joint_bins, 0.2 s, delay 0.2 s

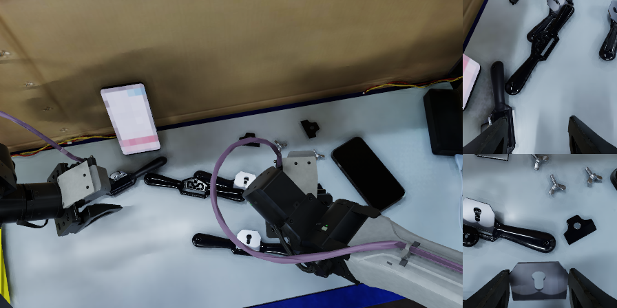R joints 37 88 46 -26 24 41, 294 -92 86, 52 -11 -85, -16 -99 4, 43. L joints 18 117 77 -58 49 104, 365 216 93, 15 -75 -64, -99 -16 -4, 45. Camera 112 50 739, 41 -8 -91, -19 -98 0

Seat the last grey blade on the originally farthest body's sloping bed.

128 128 128 128 128 128 110 110 132 139 126 105 126 121
